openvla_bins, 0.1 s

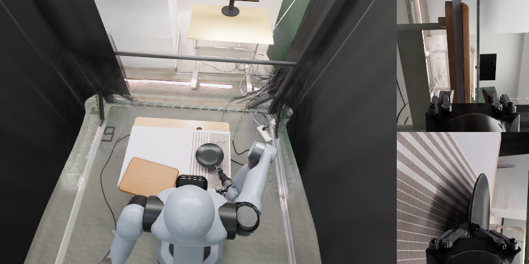R 115 236 1419, -36 -48 80, -17 -80 -57, 7. L -396 465 1342, 28 -83 48, 3 -49 -87, 56. Camera 1417, 3 -48 -88

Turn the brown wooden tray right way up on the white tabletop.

128 131 133 128 128 128 0 131 121 132 127 128 128 141
